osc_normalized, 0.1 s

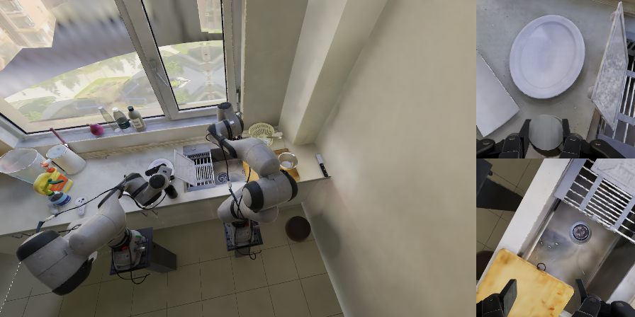R 373 -350 340, 0 -1 -100, 86 51 -1, 67. L 287 87 203, 49 18 -86, 35 -94 0, 37. Camera -376 -274 1322, 56 -10 -82, -18 -98 0

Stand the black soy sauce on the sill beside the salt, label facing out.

[0.000, 0.000, 0.000, 0.000, 0.000, 0.000, -0.49, 0.000, -0.005, 0.222, 0.002, -0.001, -0.009, 1.00]
